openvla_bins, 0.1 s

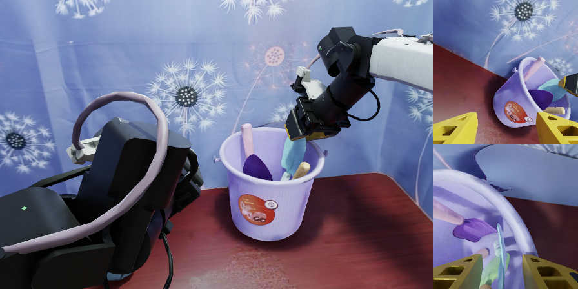R 176 -20 732, -35 51 79, 91 0 41, 31. L -72 46 480, 6 -21 98, 77 -62 -18, 45. Camera 563, 0 -85 -53

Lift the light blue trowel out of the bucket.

127 128 128 127 127 129 71 128 128 128 128 128 128 121
